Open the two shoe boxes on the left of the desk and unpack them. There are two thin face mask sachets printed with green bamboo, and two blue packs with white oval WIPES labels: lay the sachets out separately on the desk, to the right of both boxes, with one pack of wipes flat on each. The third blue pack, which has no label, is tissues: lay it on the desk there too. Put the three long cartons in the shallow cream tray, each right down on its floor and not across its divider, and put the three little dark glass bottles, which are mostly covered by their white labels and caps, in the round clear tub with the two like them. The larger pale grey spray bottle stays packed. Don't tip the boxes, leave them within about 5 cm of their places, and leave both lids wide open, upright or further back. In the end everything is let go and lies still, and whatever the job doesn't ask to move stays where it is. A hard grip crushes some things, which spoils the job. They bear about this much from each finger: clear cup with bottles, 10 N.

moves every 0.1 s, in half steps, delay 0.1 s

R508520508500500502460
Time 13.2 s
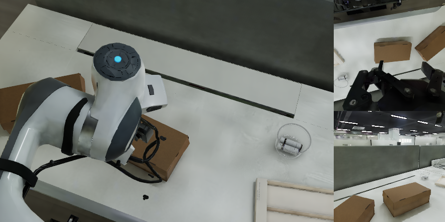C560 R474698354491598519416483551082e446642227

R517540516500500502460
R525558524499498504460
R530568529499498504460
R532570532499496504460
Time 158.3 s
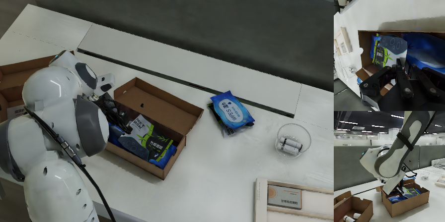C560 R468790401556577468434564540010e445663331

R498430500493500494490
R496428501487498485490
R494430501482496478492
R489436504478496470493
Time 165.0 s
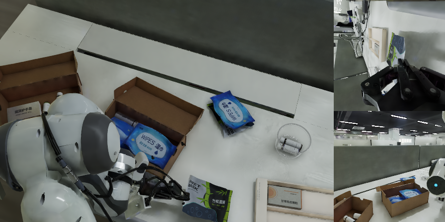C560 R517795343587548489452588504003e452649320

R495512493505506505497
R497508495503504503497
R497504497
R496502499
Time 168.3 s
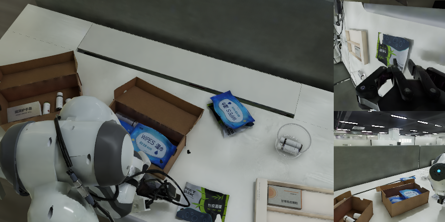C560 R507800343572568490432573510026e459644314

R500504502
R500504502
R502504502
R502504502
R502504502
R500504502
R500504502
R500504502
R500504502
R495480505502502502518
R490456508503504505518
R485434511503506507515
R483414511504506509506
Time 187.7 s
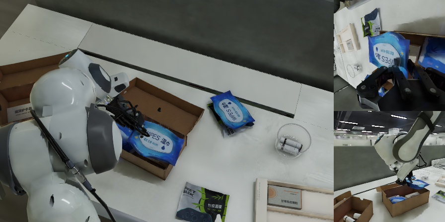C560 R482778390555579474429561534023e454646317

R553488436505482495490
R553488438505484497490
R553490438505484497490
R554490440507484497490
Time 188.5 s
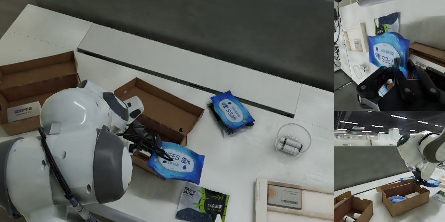C560 R497777370561577481428564526023e459637303

R552490444507482497490
R552492444507482497490
R552492444507484497490
R550492443507484497490
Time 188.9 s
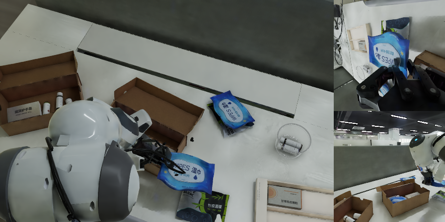C560 R504777360564576485427565522023e462634296

R549498447507482497490
R549504447507482497490
R546516451505484497490
R543528456505488497490
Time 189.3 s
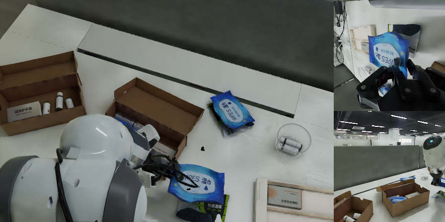C560 R511779350566575490427566517023e465633292

R534544469504490499490
R529556480504492501490
R525570489
R522580495
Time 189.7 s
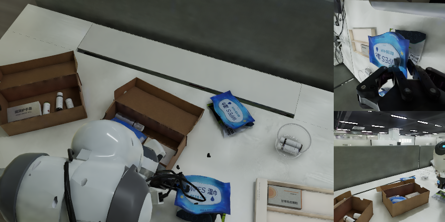C560 R515785344566575494427566517023e467634294

R518566504
R518562512
R518558520
R519552523
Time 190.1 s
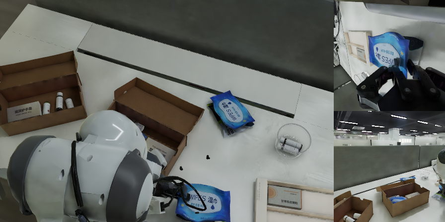C560 R515792341566575493427566517023e467637301

R518550520
R516546520
R514542522
R512534521
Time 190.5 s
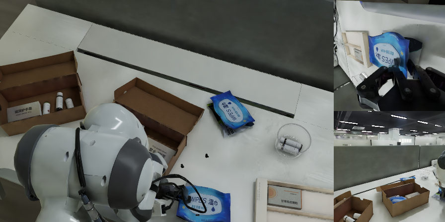C560 R516798341567574493427567517023e467640308

R511532523
R509530523
R507532522
R508534520
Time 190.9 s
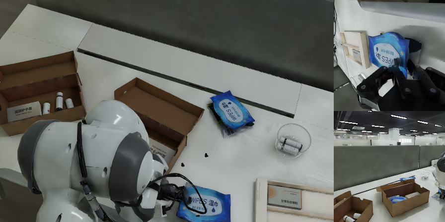C560 R516800341567574493428567517023e467642311

R508530520
R508526520
R508520520
R506518520
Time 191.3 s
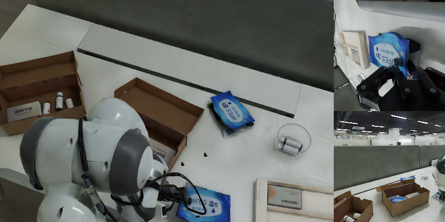C560 R516802341567574493428567517023e467643313

R506516520
R506514520
R507514516
R506510512
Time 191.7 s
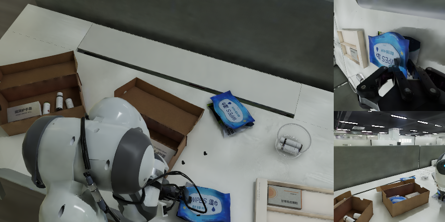C560 R517803343566575495427566516023e468644314

R503506505
R500502502
hold
hold
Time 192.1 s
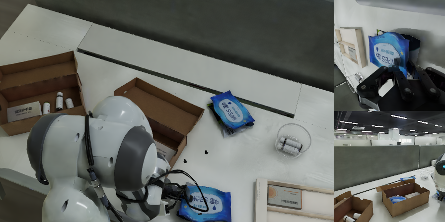C560 R518804344566575495427566515023e468645316

R498496500
hold
hold
hold
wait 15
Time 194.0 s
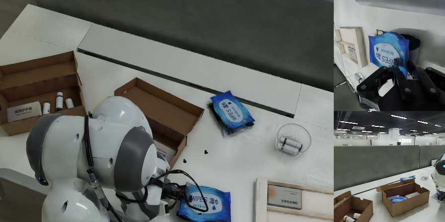C560 R517804344566575495426566515022e468645315

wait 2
R502500500500502498517
R502500500500502498517
R502500500500502498517
R502500498500502498510
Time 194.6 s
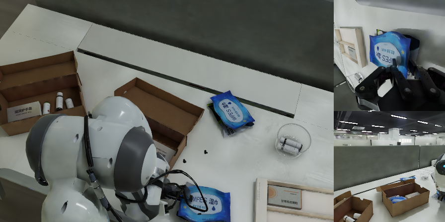C560 R517804344566575495426566515038e468645315

hold
hold
hold
hold
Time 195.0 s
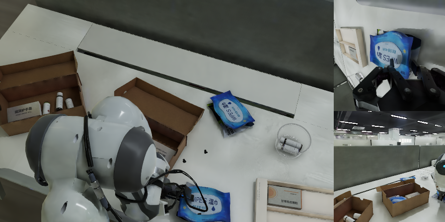C560 R517803344567574495427566516039e468645315

hold
R498504498
R498504498
R498504498
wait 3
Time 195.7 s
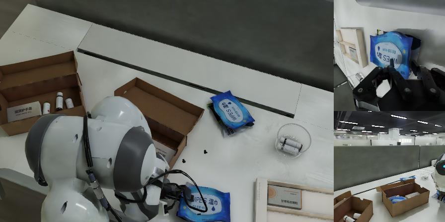C560 R517803344567574495427566516039e468645315

hold
R489488502
R479474501
R472460504
R468446505
R472438504503506505500
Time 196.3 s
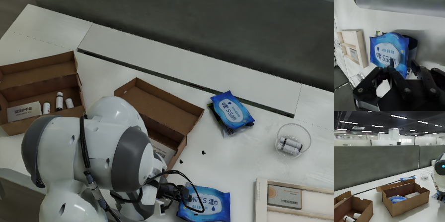C560 R514802344567574493428567518039e467643313

R479434501508518508500
R490432500512526511500
R494432499514530511500
R498436502514534511500
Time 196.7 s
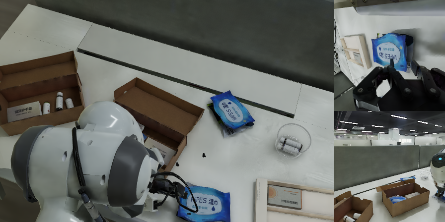C560 R511795345563577489429563532039e466639305

R499440504516534512500
R499446512516534512500
R496454518516534512500
R495462521516534512500
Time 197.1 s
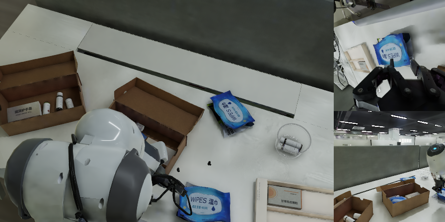C560 R510789346558580484434557549039e467635299

R496468528516534512500
R498474536516534512500
R499476543516534512500
R498480547516534510500
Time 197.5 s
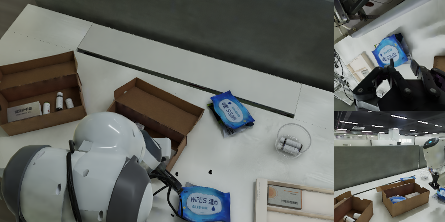C560 R507786348548585479445548568039e467634295

R497482551518536510500
R494486554518536510500
R494490556519538508500
R493492558519538508500
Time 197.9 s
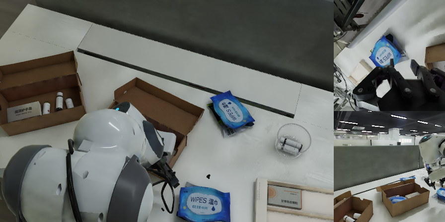C560 R505784354538590478457539581039e467634296

R493496560519540508500
R494500562519540508500
R496502563519540508500
R496502565519540508500
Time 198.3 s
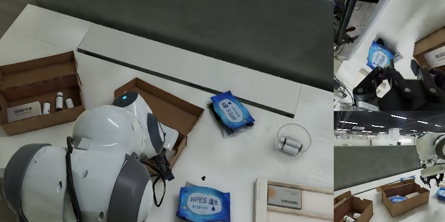C560 R501783360529593478473530592039e467635297

R496504565519540508500
R495504567519540508500
R497504569521540509500
R497504569521540509500
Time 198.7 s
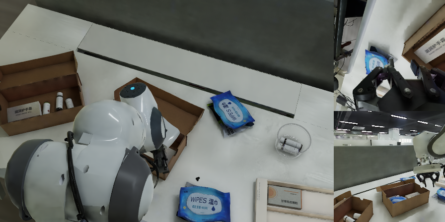C560 R498783366520596479492522597039e467636299

R497502569521540507500
R497502569521540507500
R497502569521540507500
R497502569523540509500
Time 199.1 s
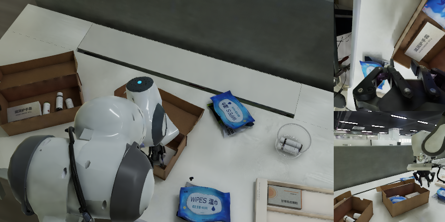C560 R495783373513598484512514598039e467637301

R497502569523540509500
R500500566521538507500
R503500560519534506500
R504500554515528505500
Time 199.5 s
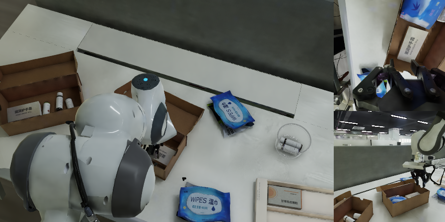C560 R493783379505599490531507595039e468637303

R508500545514520503500
R511500543512516503500
R509498541512516503500
R509498543512518503500
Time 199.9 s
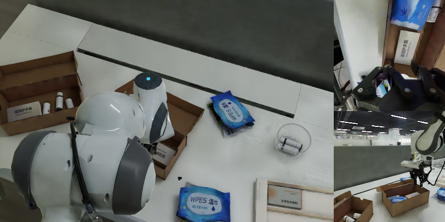C560 R492784382502600494540505592039e468638304

R508498545514518501500
R509498543512516501500
R512498538510512500500
R513498532508506500500
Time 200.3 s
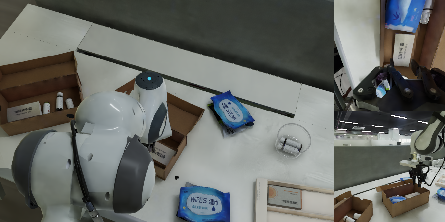C560 R491784385501600496547503588039e468638304

R516498528508504500500
R517498526506502499500
R515498526506502499500
R515498526506502499500
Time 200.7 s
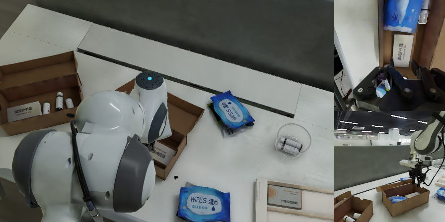C560 R491783386501600497548502588039e468638305

R514500522
R509500514
R505502507
hold
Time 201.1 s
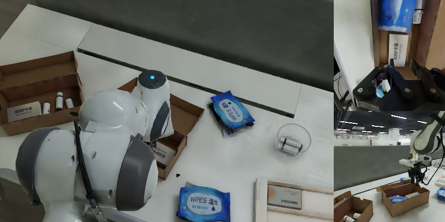C560 R493783388501600499549500587039e469639306

hold
hold
hold
hold
R500520498498500502512
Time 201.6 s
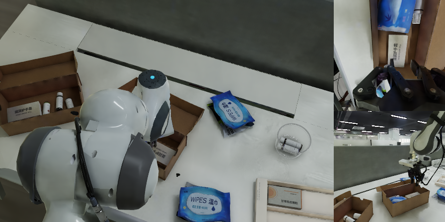C560 R492784388501600500548500588039e469639307

R501542496495502503512
R502562498493502505509
R504574501493502505500
R505576503493500505500
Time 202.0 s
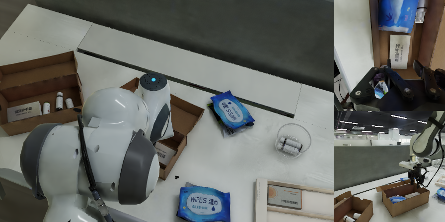C560 R492790387499600497551503586052e470642310

R505570505495498503500
R505550505
R503540507
R503532505
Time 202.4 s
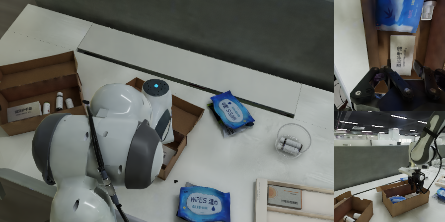C560 R492799387498600495552505585052e471647317

R503528505
R503520503
R503518503
R503516503
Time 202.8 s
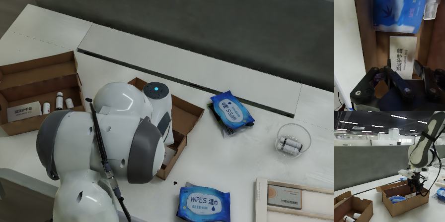C560 R492802388498600495552506585052e471649320

R503518503
R502520502
R502520502
R502514502
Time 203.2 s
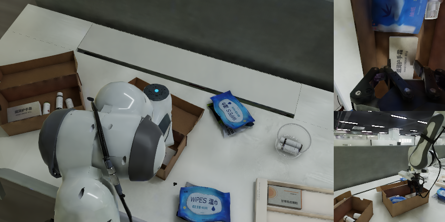C560 R492805388498600495552505585052e472650321

R504508501
R504504501
R504500501
hold
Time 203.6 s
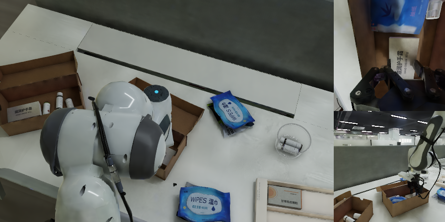C560 R492806388498600495552506585052e472651322

hold
hold
hold
hold
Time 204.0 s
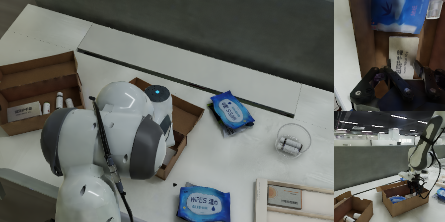C560 R493806388498600495550506586052e472651322

hold
hold
R500502500500500500522
R500502500500500500522
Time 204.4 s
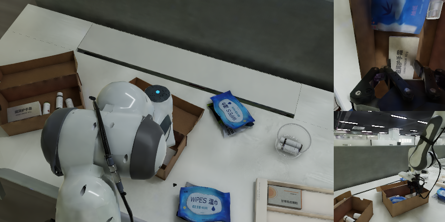C560 R493806388498600495550506587055e472651322

R500500500500500500519
R500500500500500500510
hold
hold
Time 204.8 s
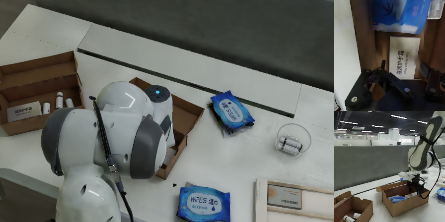C560 R493806388498600495550506587074e472651323

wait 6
R500506500
R502512500
R502516500
R502520502
R502524502
R500524502
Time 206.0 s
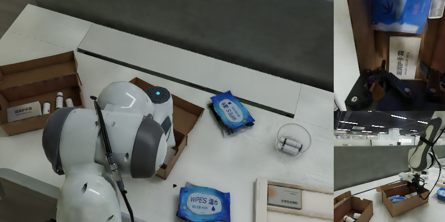C560 R493808388498600495550506587073e472652323

R500518502
R500516502
R500514502
R500514502
R500514502
R500512502
R500512502
R500512502
R500512502
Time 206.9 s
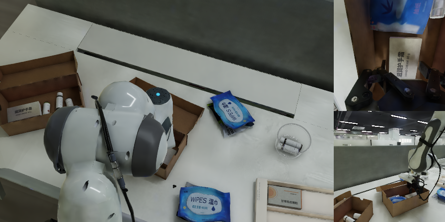C560 R493809388498600495549505587073e472652324

R500510500
R500510500
R500488500
R500466500
R500446500
R500424500
R499406496
R498396491500502498500
R499394487
